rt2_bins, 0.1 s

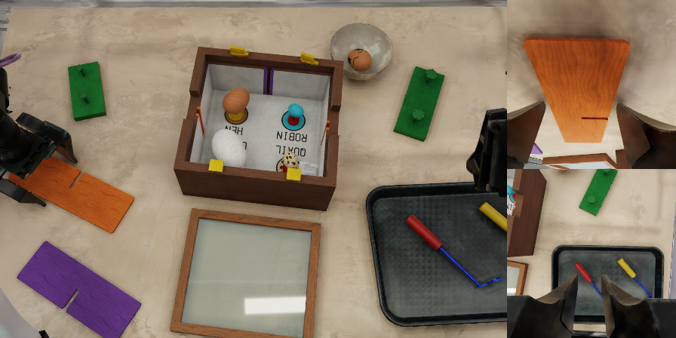R 275 -311 242, 70 4 -71, 7 -100 1, 29. L 349 368 13, -3 -1 -100, 89 -46 -2, 90. Camera 0 2 855, 40 0 -92, -1 -100 0

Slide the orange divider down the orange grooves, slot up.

0 128 128 128 128 128 128 170 128 128 128 128 128 128 75
